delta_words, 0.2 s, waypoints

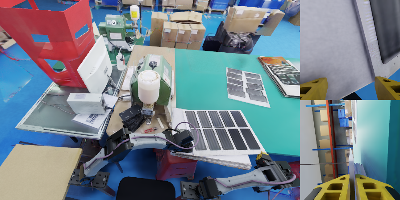R 731 839 294, 33 3 94, -2 100 -2, 5. L 243 816 315, 56 81 17, 83 -52 -21, 53. Camera 888, 3 76 65, 100 -3 0

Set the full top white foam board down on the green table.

R right 6 up 8 away 2 tipaway 0 close 4 L left 15 down 27 near 2 tipnear 1 tipleft 4 open 1
